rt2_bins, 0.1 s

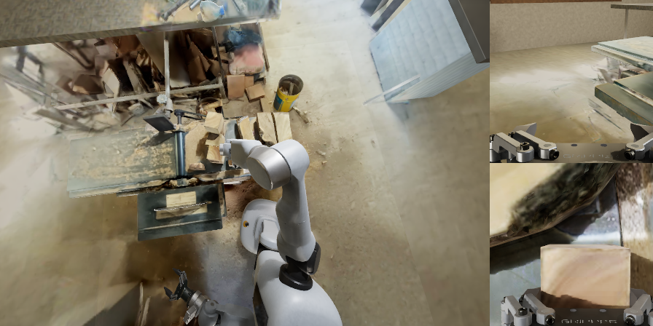R 326 -546 50, 0 0 -100, -22 98 0, 84. L 538 209 99, 94 -17 -29, -18 -98 0, 102. Camera 233 -394 968, 3 -15 -99, -97 -22 0

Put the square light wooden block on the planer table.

0 128 128 127 128 128 126 0 128 128 128 128 128 128 0
